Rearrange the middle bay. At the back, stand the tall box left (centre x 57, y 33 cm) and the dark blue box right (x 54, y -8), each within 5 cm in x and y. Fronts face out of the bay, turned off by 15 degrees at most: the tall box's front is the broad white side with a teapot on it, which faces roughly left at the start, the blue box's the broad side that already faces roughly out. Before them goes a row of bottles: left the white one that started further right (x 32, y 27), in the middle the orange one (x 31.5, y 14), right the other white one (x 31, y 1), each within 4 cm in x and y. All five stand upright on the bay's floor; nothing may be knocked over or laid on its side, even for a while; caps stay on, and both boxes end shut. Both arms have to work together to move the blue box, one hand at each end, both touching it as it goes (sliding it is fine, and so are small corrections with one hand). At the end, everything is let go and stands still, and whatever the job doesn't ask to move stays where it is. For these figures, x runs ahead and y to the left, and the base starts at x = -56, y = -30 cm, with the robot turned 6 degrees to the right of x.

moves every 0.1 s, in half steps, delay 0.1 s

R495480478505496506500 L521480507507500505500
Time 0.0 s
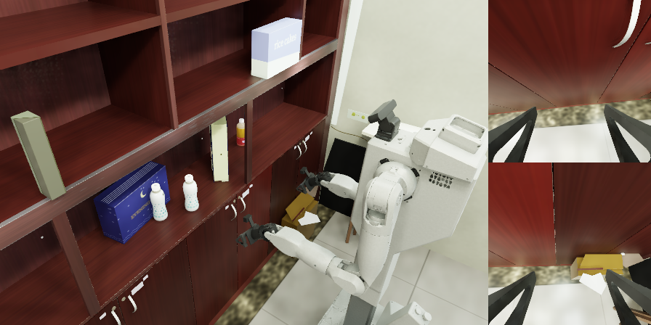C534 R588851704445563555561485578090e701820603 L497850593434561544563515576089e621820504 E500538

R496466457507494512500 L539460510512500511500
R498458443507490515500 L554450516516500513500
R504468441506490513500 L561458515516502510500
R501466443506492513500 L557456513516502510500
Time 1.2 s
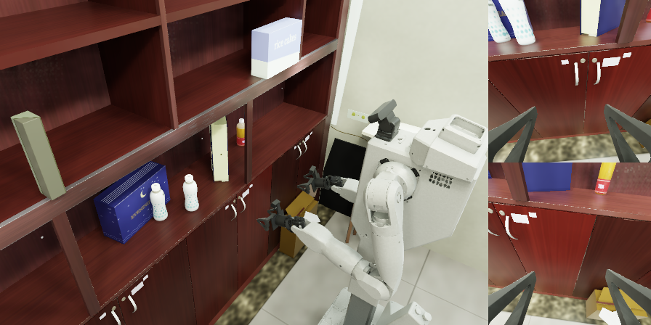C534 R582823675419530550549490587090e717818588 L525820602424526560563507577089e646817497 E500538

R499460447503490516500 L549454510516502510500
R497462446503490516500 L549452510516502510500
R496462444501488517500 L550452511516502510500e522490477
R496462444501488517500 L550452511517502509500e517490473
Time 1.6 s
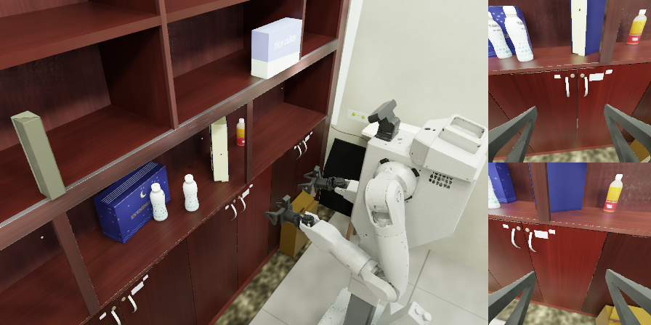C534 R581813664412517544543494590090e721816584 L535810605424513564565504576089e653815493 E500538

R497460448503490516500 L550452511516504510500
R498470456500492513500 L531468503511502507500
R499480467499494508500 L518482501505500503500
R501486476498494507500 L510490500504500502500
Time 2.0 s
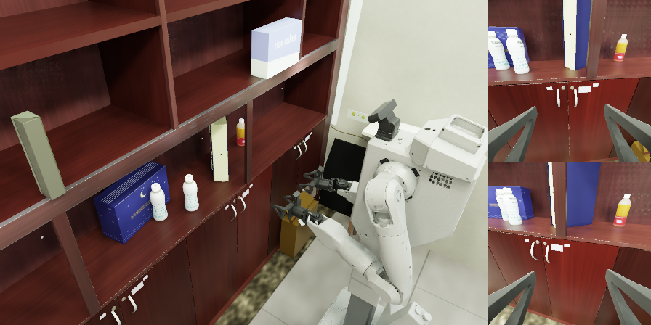C534 R579805654407506537537497593090e724815582 L544802607425502566566501575089e656814489 E500538

R501488482499496506500 L507492499e494500489
R500492484498498504500 L507494502504500502500e491500489
R502496486500498503500
R503496488500498503500 L497500497
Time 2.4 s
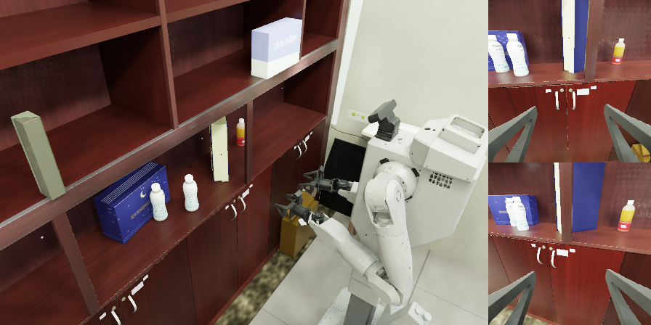C534 R579801651406502534534498594090e724815581 L546800607425500567567501575089e655814488 E500538

R501498489500496503500 L497500497
R501498489 L496500498
R501498489498498501500
R502500493
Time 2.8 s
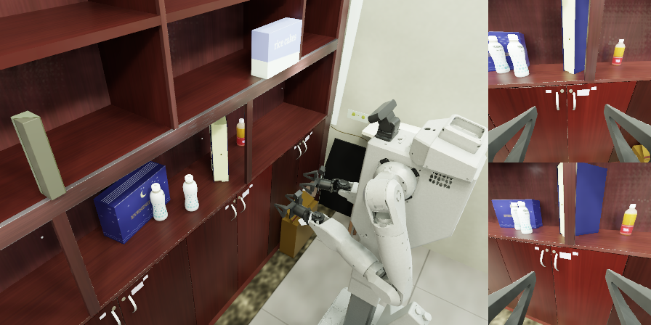C534 R578799649405499533533499595090e725815580 L546800607425499567567500575089e655814488 E500538

R503506497
R504508499
R504506499
R503506500
R502506499
hold
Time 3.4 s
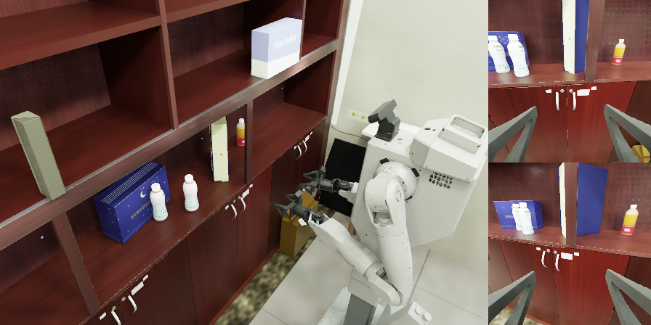C534 R578799648405499532532499595090e725814580 L546800607425499566566500575089e655814488 E500538

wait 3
B502504500
B505508500
B508512501
B510516501
B511517501
B511517501
B511517501
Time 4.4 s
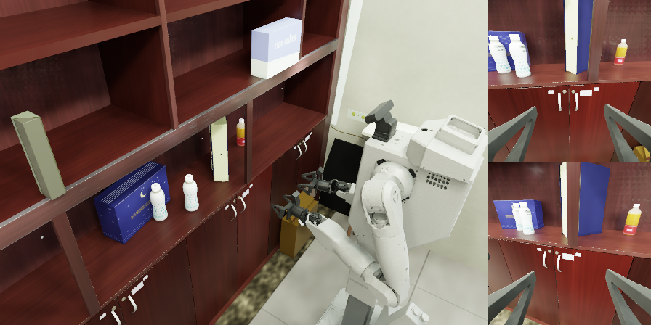C534 R575799646405499532532499595090e721814578 L542800606425499566566500575089e651814487 E500538

B511517501
B511517501
B511517501
B511517501
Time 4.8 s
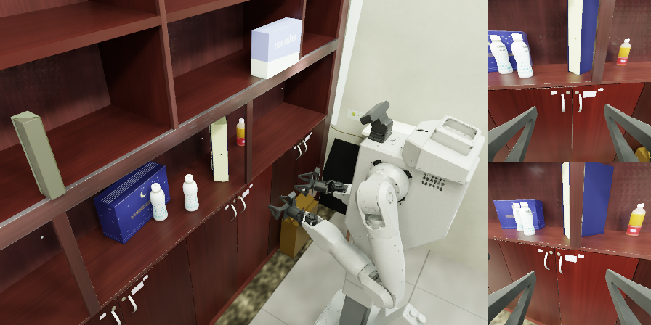C534 R570799645405499532532499595090e717814577 L537800604425499566566500575089e647814485 E500538

B511517501
B511518501
B511518501
B511518501
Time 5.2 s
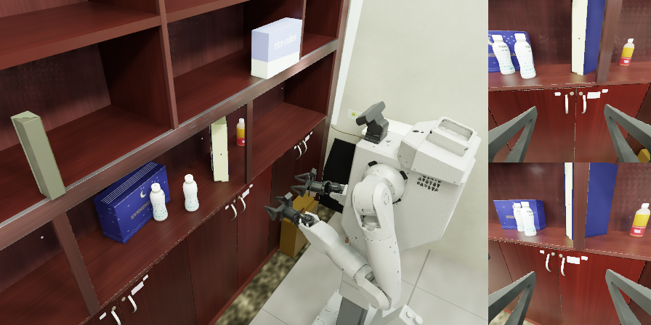C534 R565799643405499532532499595090e712814575 L532800602425499566566500575089e642814483 E500538

B511517501
B511517501
B511517501
B511517501
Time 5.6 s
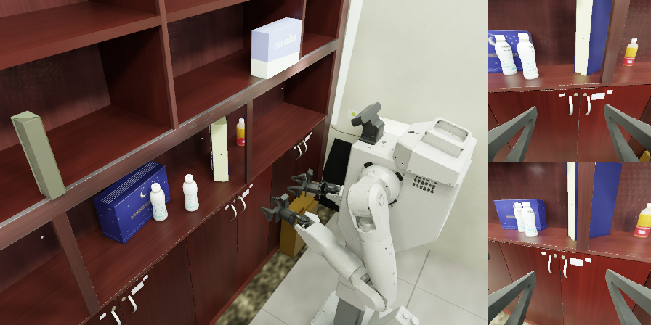C534 R560799641405499532532499595090e707814574 L528800601425499566566500575089e638814482 E500538

B511517502
B511517502
B511517501
B511517501
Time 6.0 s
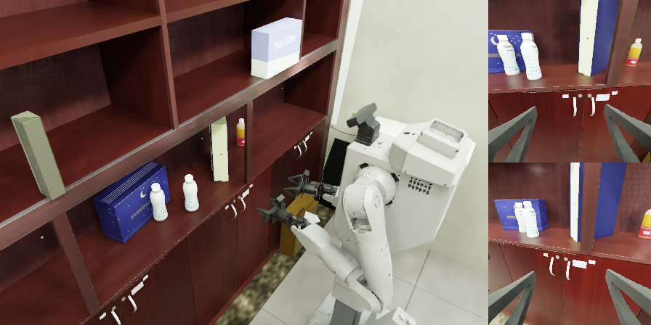C534 R556799639405499532532499595090e703814572 L523800599425499566566500575089e633814480 E500538

B511518501
B511518501
B511518502
B511517501
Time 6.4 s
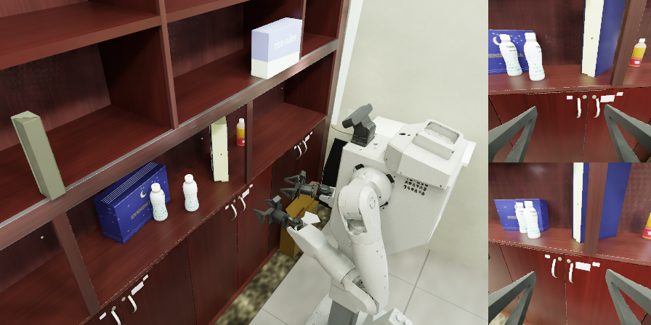C534 R551799637405499531531499595090e698814571 L518800597425499566566500575089e629814478 E500538

B511517501
B511517501
B511517501
B511517502
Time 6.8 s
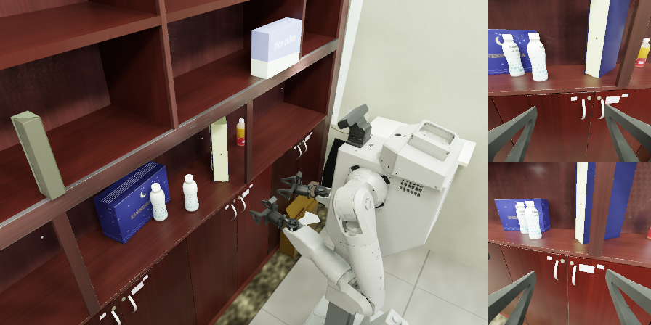C534 R546799636405499531531499595090e693814569 L514800595425499566566500575089e624814477 E500538

B511517502
B511517501
B511517501
B511517501
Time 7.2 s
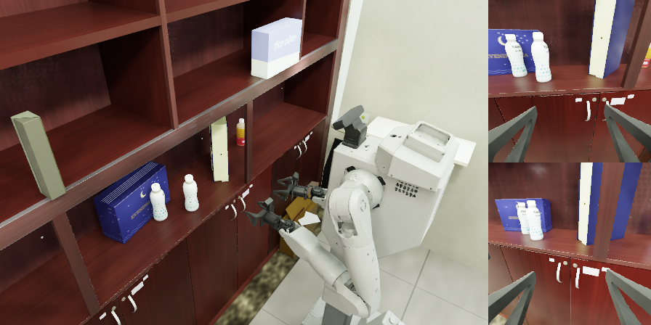C534 R541799634405499531531499595090e689814568 L509800593424499565565500576089e620814475 E500538

B511517501
B511518501
B511518502
B511518502
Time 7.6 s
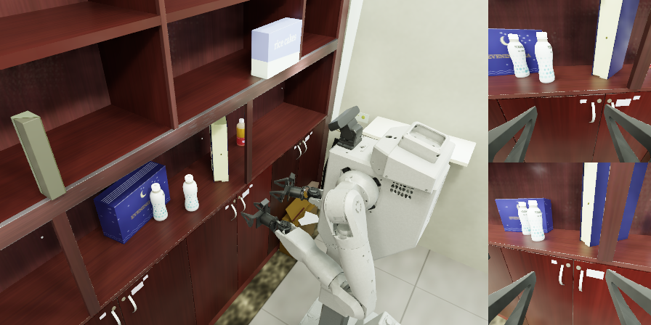C534 R536799632405499531531499595090e684814566 L504800591424499565565500576089e615814473 E500538

B511517501
B511517501
B511517501
B511517501
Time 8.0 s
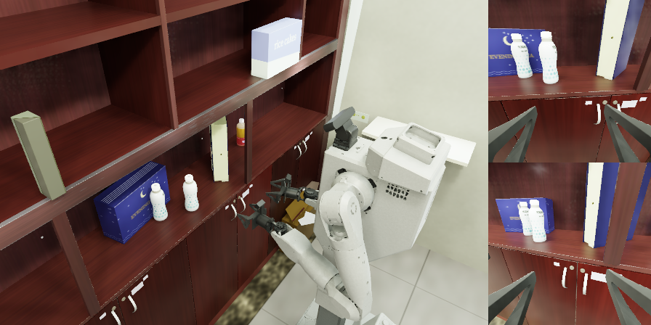C534 R531799630405499531531499595090e679814564 L499800589424499565565500576089e611814471 E500538

B511517502
B511517502
B511517502
B511517501
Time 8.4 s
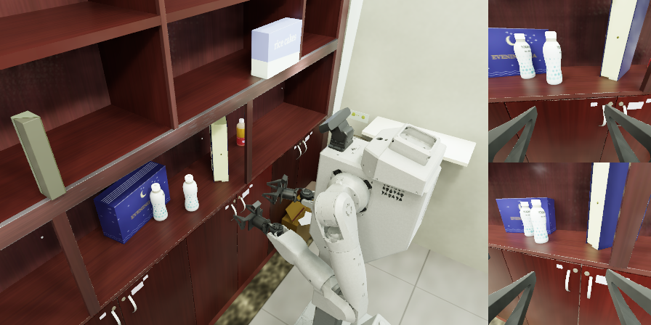C534 R527799628405499530530499595090e675814563 L495800587424499565565500576089e607814470 E500538

B511517501
B511517501
B512518501
B512518501
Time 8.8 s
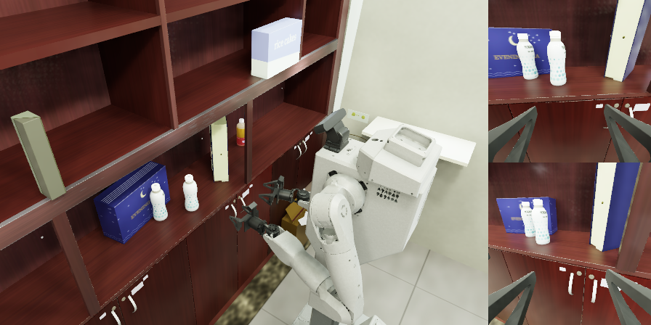C534 R522799626405499530530499595090e670814561 L490800585424499565565500576089e602814468 E500538

B512518501
B511517502
B511517502
B511517501
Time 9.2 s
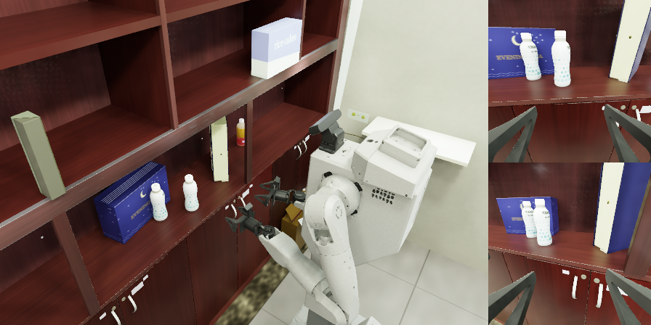C534 R517799624405499530530499595090e665814560 L485800583424499565565500576089e597814466 E500538

B511517501
B511517501
B511517501
B511517501
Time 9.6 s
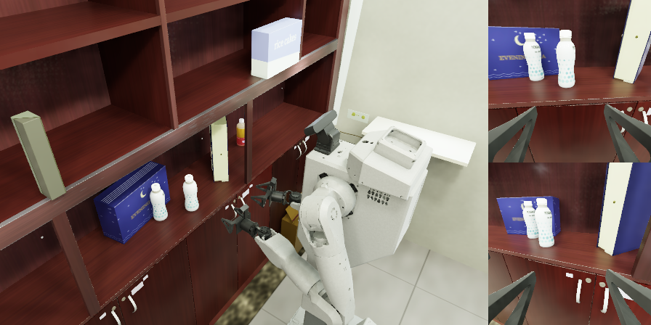C534 R512799622405499530530499595090e661814558 L480800581424499565565500576089e593814465 E500538

B511517502
B511517502
B511517502
B511518501
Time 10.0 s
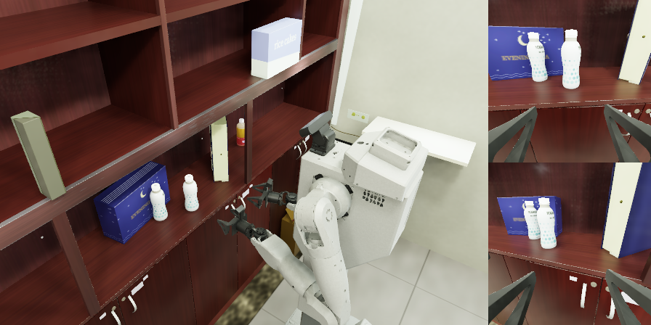C534 R507799620404499529529499596090e656814557 L476800579423499564564500577089e589814463 E500538

B511518501
B511518501
B511517501
B511517501
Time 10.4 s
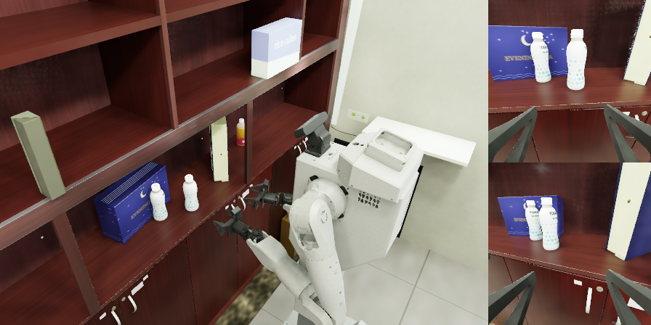C534 R503799618404499529529499596090e651814555 L471800577423499564564500577089e584814461 E500538

B511517501
B511517501
B511517502
B511517502
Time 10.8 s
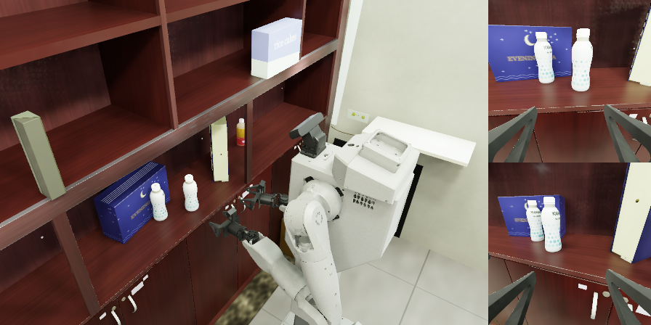C534 R498799617404499529529499596090e647814553 L466800575423499564564500577089e580814459 E500538

B511517501
B511517501
B511517501
B511517501
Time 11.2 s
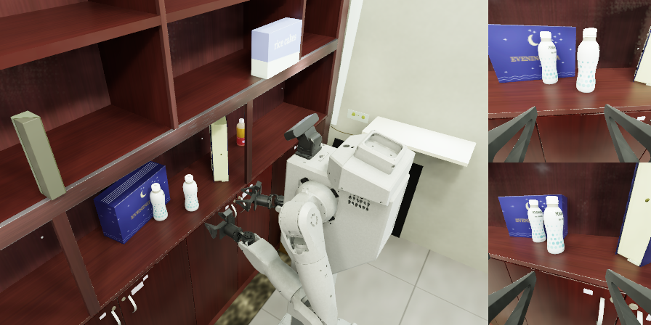C534 R493799615404499529529499596090e642814552 L462800573423499564564500577089e575814457 E500538

B511517501
B511518502
B511518502
B511518501
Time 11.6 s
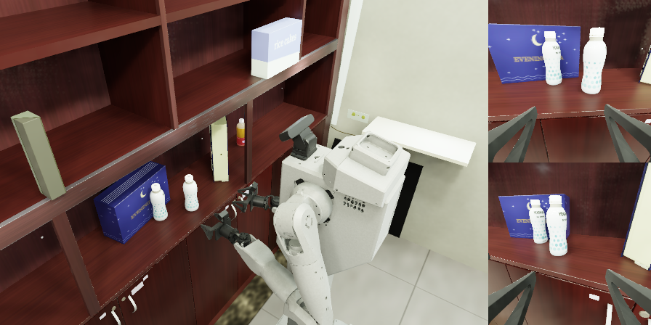C534 R488799613404499529529499596090e638814550 L457800571423499564564500577089e571814456 E500538

B512517501
B512517501
B511517501
B511517501
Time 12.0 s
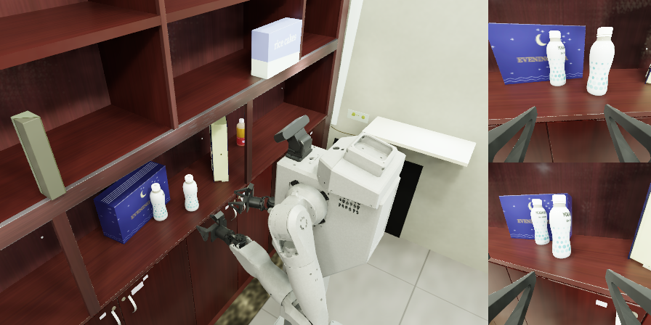C534 R483799611404499528528499596090e633814548 L452800569423499563563500577089e566814454 E500538

B511517501
B511517502
B511517502
B511517501
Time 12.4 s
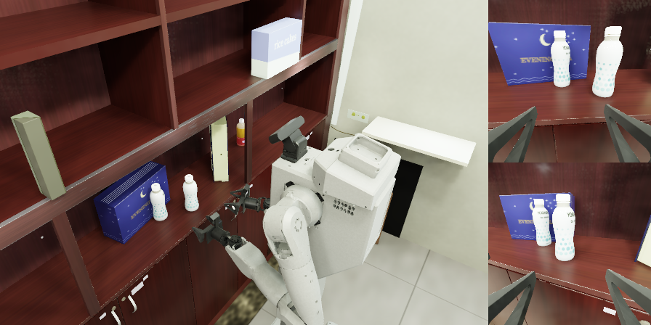C534 R479799609404499528528499596090e628814547 L448800567423499563563500577089e562814452 E500538

B509513501
B506509501
B503505500
hold
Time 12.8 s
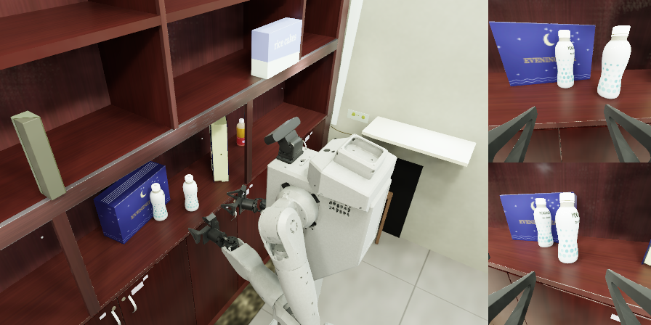C534 R475799607404499528528499596090e625814545 L444800565422499563563500578089e559814451 E500538

hold
hold
R473500507 L477500517
R445500513 L454502532
R426496517 L438496541
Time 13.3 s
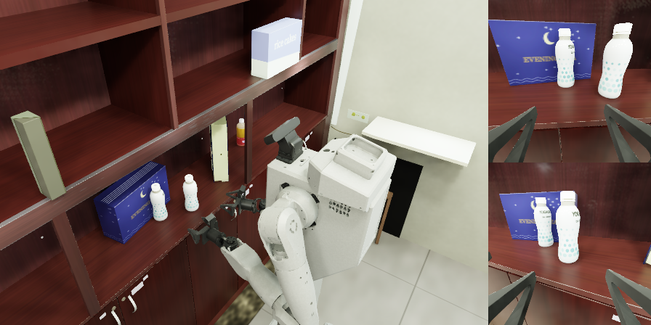C534 R473800607404500528528499596090e622815546 L442801566422500563563500578089e557814452 E500538

R424490518 L438490543500498500500
R427494519 L440494544
R429498518 L440496544e435514543
R429496518 L440498544e432512540
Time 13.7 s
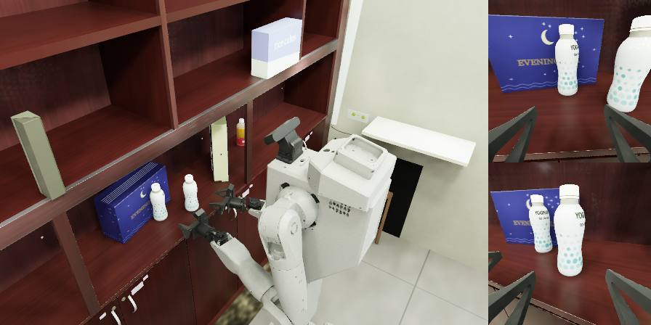C534 R458800610404500527527499596090e608818551 L430801574422500562562500578089e546818462 E500538

R429494518 L439496542
R430494519500500503500 L439496542
R433494517e442504540 L441496541
R439494518e449502542 L441496541
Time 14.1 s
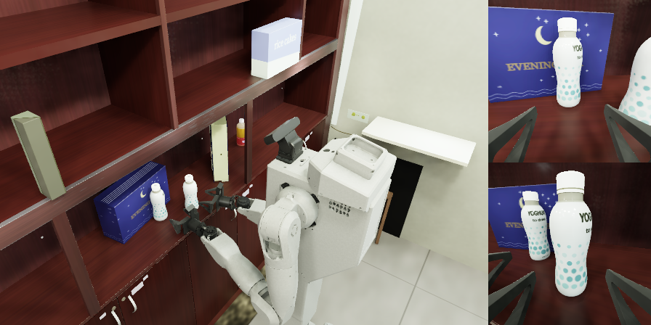C534 R445801614404499528528500596090e595820555 L418801582422500562562501578089e534820471 E500538

R442492515 L443496544
R448496523 L445496543e438496538
R447496519 L445494540e439494535
R445494516 L448494538
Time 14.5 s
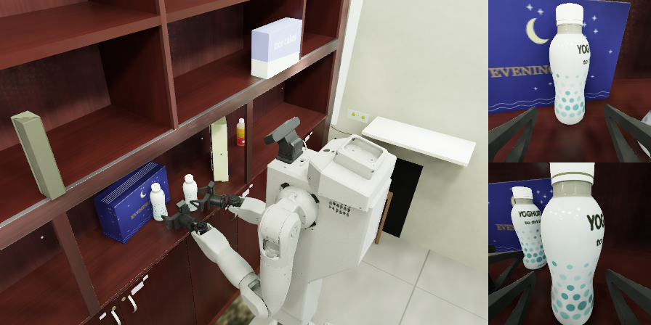C534 R434801617404500527527500596090e586820561 L407802590422501562562500578089e524820479 E500538

R446492515e454494536 L454494536
R467492509e476496535 L472494523
R485492503 L478494521
R501498512 L478496524
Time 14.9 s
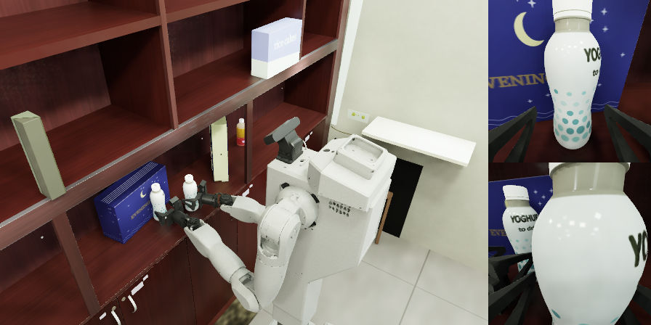C534 R425799618404499527527501596090e578819565 L398801595421500562562501579089e515818485 E500538

R502504503 L476502525e466494515
L485494516e474494505
Re507500517 L488490511
Re509500518 L487496509
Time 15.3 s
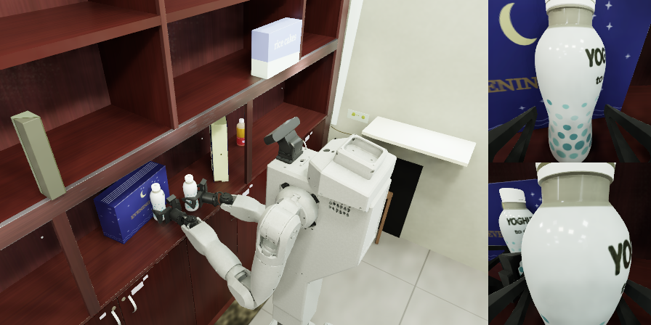C534 R425799619404498528528501596090e578819566 L395801599422500562562500578089e511817487 E500538

L485500511
R502498506 L488500511
L488496511
R499498498 L487494512
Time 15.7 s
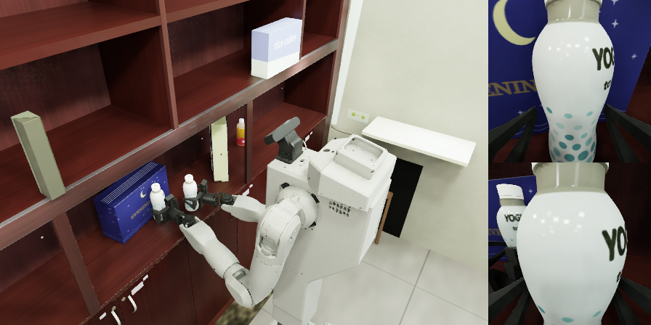C534 R426800619404499528528501596090e579819568 L392802600422501562562501578089e509817488 E500538

L491496512
L496496508e486498498
L501496504e489498495
hold
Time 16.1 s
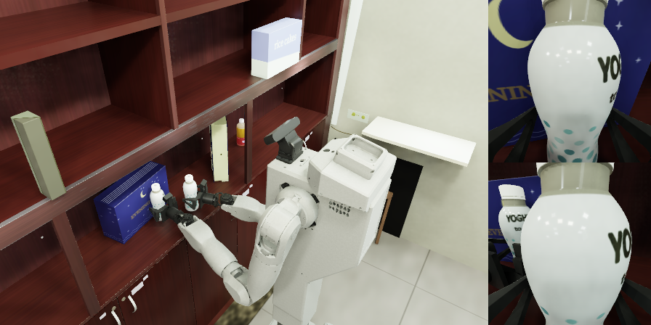C534 R426800619404499527527500596090e579819568 L391801602422501562562500578089e507816490 E500538

hold
hold
hold
R500498500500500500460 L498500501500498500460
R500500500500500500460 L495500504500498500460
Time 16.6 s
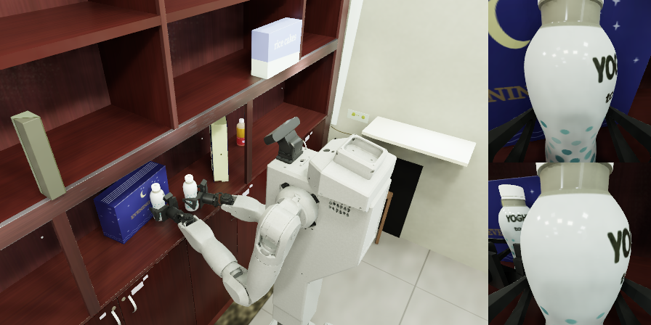C534 R426800619404499527527500596082e579819568 L391801602422501562562500578082e507816489 E500538

R500500500500500500460 L498500504500500500460
R499500496502498499460 L498500501500500500460
R500500497502498499460 L500500503500500500460
R499500498500498500460 L500500503500500500460
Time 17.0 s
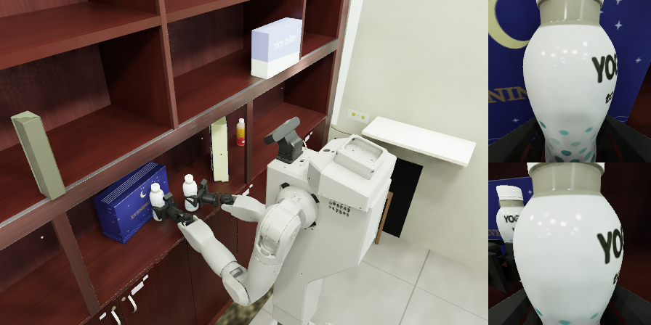C534 R426800619404499528528500596056e579819568 L391801602421500562562500579056e506816489 E500538

R499478498500498500460 L505476496500500500460
R499454498 L511454492
R507440502 L514442485
R515428507502502506490 L512430479505500504490
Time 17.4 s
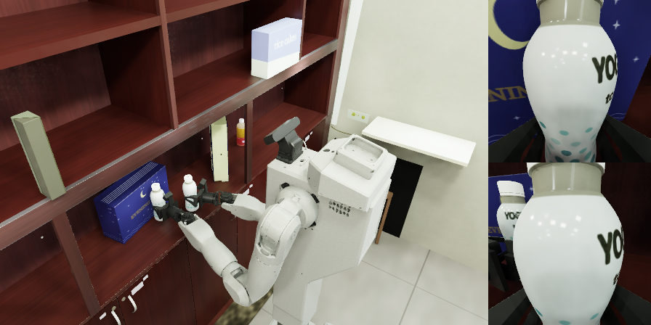C534 R426799619404503527527500596056e580819569 L392800602422505562562501578056e507816489 E500538

R529430513503504508490 L503432463506500505490
R544444520503506508490 L496440454505500506490
R560464521502506506490 L489460438505498506490
R568478522501506504490 L489472431504500505490
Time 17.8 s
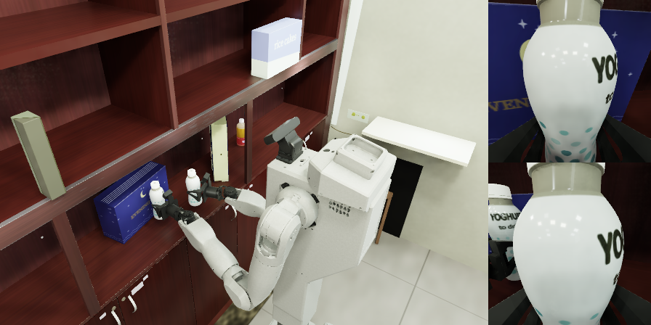C534 R432791620404502528528500596056e583819569 L393793595422504562562500578056e508817484 E500538

R573482526501506504490 L491476427504500505490
R575480524502506506490 L490476425502500506490
R574478523502506506490 L490474425505500506490
R574478523502506506490 L491474427505502506490
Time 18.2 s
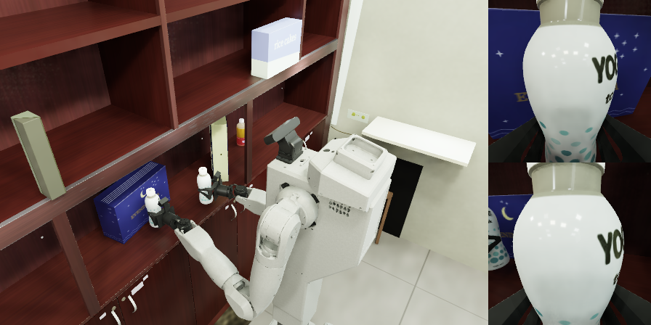C534 R446792625405503531531500595056e595820568 L391793581422504562562500578056e509818474 E500538

R572478524502504506490 L490474425505500506490
R571478522502504506490 L490474425505500506490
R571478525504506505490 L490472428505500506490
R570478528504506505490 L491472430503502508490
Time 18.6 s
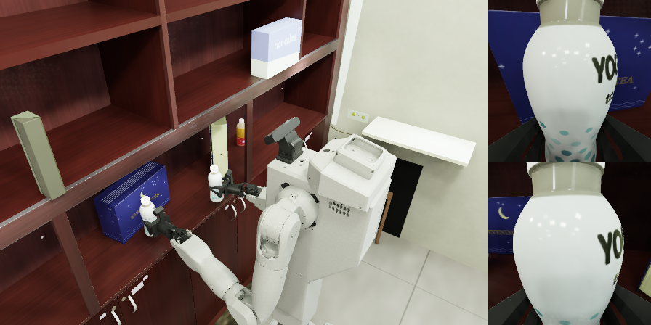C534 R460792629406503534534501594056e606819566 L388793566422505562562500578056e511818463 E500538

R570478531503504508490 L491472427503502508490
R570478531503504508490 L490472425503500508490
R568480532504506505490 L490472425505500506490
R566480533504506505490 L492474432505502506490
